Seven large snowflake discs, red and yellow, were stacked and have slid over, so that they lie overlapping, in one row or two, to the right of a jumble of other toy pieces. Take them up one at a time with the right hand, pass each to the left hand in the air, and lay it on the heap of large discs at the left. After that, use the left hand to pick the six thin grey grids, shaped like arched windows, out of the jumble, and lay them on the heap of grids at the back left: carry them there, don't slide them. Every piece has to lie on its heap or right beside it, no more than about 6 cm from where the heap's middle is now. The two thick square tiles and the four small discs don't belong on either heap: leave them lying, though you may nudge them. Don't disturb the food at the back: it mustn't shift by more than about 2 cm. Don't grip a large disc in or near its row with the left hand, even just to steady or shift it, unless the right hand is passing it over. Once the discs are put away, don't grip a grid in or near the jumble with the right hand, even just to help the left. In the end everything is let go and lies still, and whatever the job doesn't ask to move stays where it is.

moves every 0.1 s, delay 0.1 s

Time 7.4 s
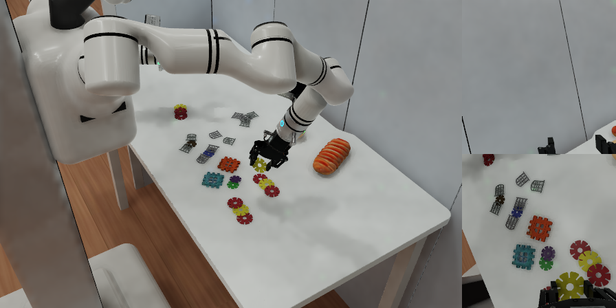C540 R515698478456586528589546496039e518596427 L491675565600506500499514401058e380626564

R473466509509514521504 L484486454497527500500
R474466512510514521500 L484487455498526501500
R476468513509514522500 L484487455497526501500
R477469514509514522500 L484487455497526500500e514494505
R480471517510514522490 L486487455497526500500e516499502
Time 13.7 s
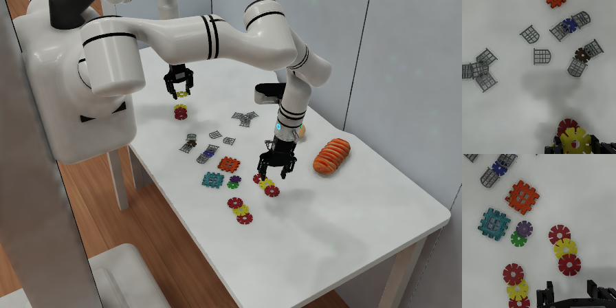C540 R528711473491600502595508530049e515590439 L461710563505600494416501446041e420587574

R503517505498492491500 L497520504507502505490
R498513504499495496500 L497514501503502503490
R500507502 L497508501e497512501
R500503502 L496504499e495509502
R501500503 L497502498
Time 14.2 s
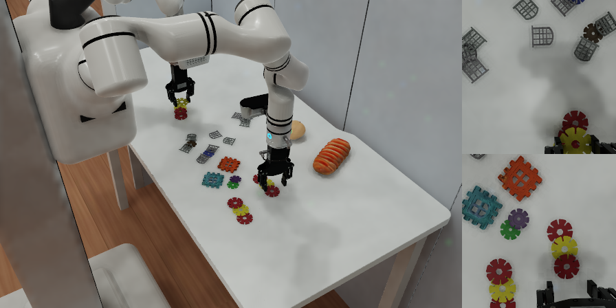C540 R528716473500600499593500537049e512591445 L460716565500600501414501448041e424594572

L498501497
L498501498
L498501498
L498501498
L498501499
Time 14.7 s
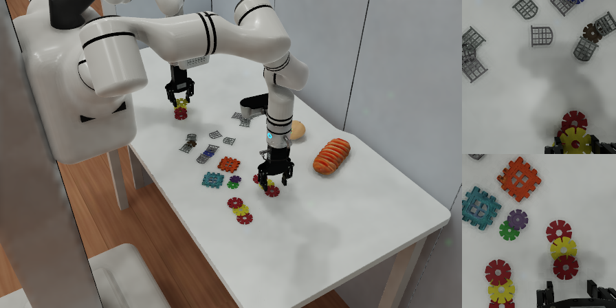C540 R528716473500600499593500537049e512591445 L460716565500600501415500448041e424594572

hold
hold
hold
R499505502 L500504500
R499509505 L500508499
R497514506 L499512500
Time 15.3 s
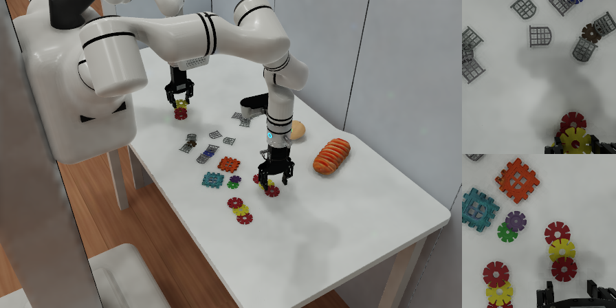C540 R529718475501600500593499537049e512593446 L460718564500600500415500448041e423596572

R497517507 L499514501e491520501
R496516504 L499512501e489522501
R496514502 L499510500
R497510500 L501506500
R498507500 L501504501
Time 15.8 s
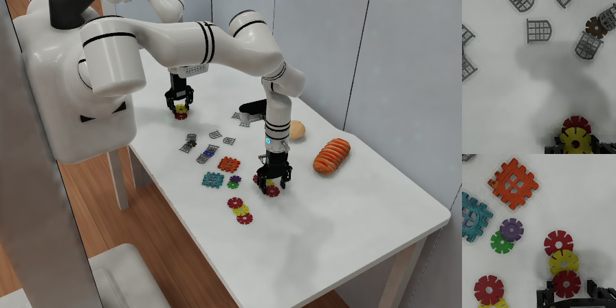C540 R528724478501600500593499537049e510600448 L459723564499600500415500448041e421603571

R499504499 L501502501e493509501
R499502499 Le493507501
R499501498
hold
hold
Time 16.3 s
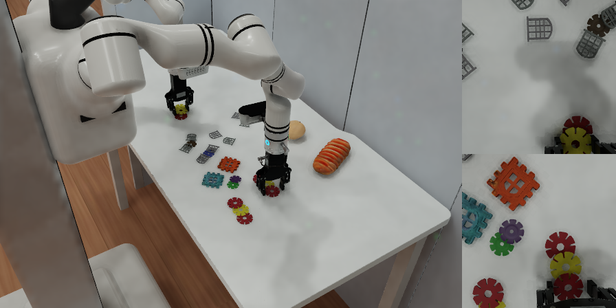C540 R528725478500600500593500537049e509601448 L459724564500600500414500448041e420605571

hold
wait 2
R501500500500500500481 L501500500500499500518
R500500500500500500481 L501500500500499500518
R500500500500500500488 L500500500500500500513
R500500500500500501493 Le495504501
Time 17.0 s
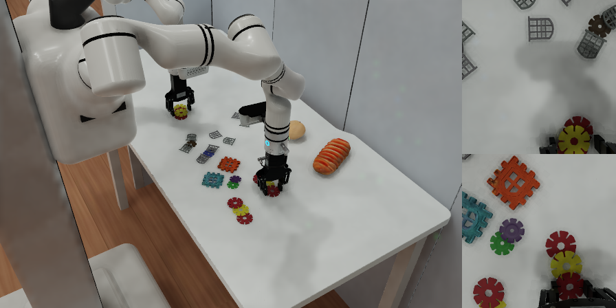C540 R528725477500600500593500537038e510600448 L459724564500600500415500447056e419605572

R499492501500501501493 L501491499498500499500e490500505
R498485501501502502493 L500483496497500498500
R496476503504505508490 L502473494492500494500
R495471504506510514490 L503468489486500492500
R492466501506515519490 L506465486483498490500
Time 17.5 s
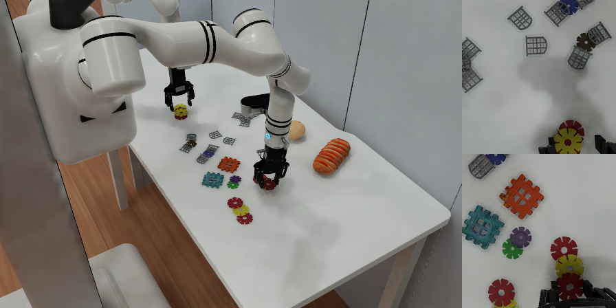C540 R524717479488599505595510531038e512597444 L460714561507599488414500449056e411602575

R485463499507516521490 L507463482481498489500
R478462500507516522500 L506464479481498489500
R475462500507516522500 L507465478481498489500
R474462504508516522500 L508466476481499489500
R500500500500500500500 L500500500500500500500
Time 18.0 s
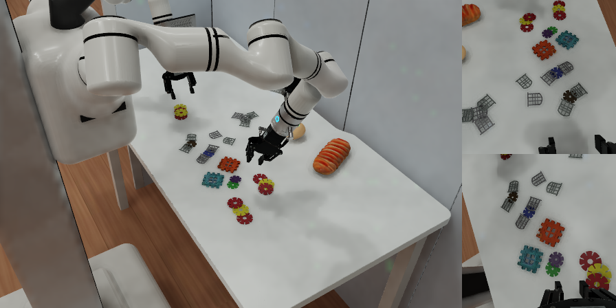C540 R512698481455586524589545508028e517596433 L465696548527586456414500449056e398601578

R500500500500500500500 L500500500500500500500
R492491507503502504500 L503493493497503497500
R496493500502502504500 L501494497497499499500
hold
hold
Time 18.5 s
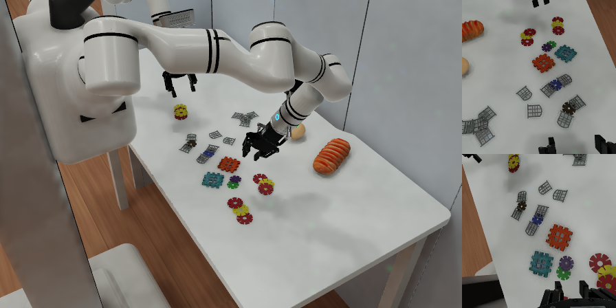C540 R512698481455586524589545508028e517596431 L465696548526586456414500449056e396601578

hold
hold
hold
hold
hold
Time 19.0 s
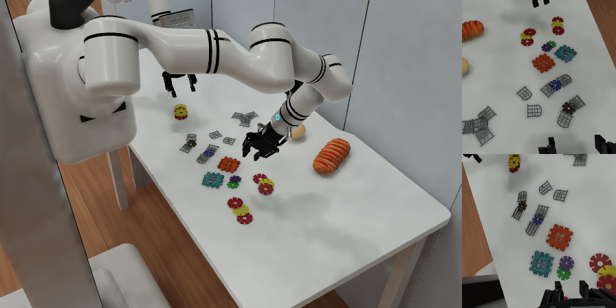C540 R512698481454586525589545509028e517596431 L465696548526586456414500449056e396601578

R503504499497501496522
R506509497495502493522
R511513494493502488514
R516518491491503484500
R519521491489503480500
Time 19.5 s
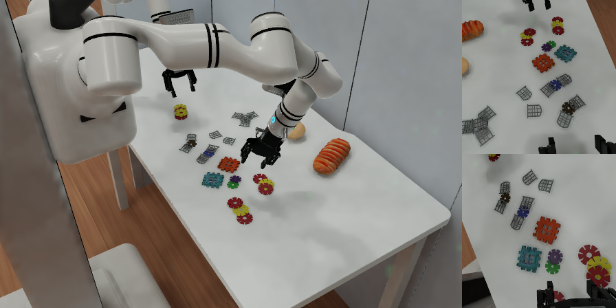C540 R515704477469594517595531499048e516591435 L465696548526586456414500449056e396601578

R521524491487504478500
R514521497489502481500
R506519503492500485500
R501515504496499492500
R498513504498498497500
